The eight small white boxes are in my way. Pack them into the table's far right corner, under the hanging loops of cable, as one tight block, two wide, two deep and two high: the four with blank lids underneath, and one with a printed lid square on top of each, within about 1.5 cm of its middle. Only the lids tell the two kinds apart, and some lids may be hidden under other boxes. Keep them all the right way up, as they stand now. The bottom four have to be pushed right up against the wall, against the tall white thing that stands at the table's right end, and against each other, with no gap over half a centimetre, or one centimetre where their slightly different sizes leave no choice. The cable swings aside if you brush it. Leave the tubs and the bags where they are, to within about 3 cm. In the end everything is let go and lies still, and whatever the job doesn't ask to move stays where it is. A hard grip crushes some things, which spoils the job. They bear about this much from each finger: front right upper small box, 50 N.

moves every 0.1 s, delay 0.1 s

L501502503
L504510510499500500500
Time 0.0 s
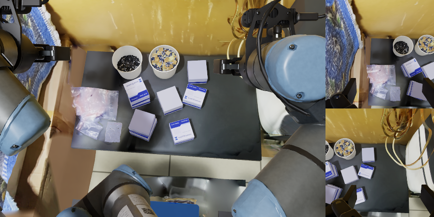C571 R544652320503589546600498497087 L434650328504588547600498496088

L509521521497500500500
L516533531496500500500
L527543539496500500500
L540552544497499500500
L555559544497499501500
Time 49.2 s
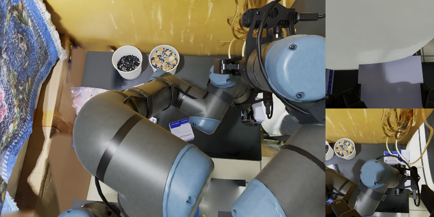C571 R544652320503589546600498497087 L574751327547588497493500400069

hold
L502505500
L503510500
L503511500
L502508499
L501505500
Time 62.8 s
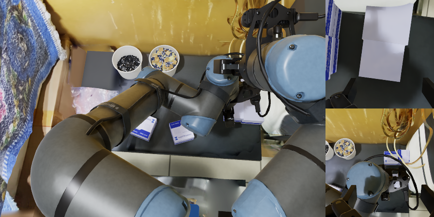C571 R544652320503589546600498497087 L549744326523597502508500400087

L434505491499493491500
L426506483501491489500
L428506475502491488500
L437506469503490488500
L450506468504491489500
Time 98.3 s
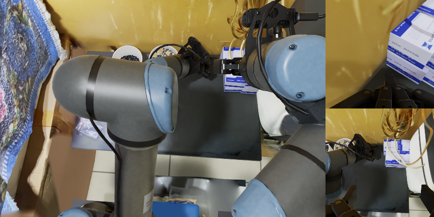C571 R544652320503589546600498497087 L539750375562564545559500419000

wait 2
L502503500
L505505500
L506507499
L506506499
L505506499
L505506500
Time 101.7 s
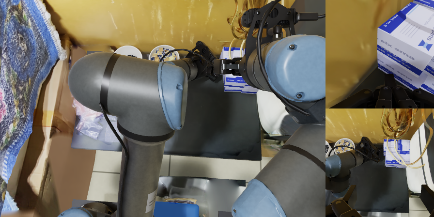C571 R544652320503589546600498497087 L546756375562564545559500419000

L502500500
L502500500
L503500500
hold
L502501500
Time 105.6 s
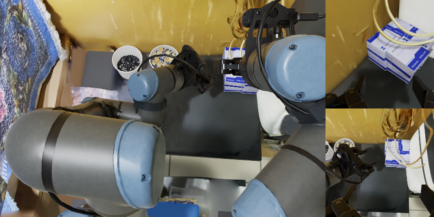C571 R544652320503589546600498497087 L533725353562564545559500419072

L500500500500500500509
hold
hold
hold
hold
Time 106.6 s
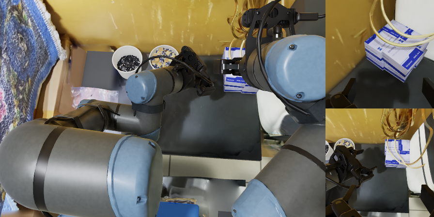C571 R544652320503589546600498497087 L533723352562564545559500419087

hold
hold
hold
hold
hold
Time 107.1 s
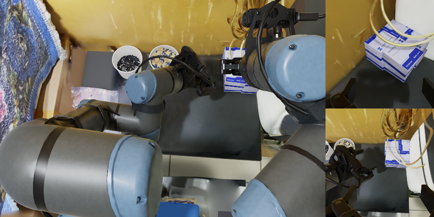C571 R544652320503589546600498497087 L533723352562564545559500419087

done
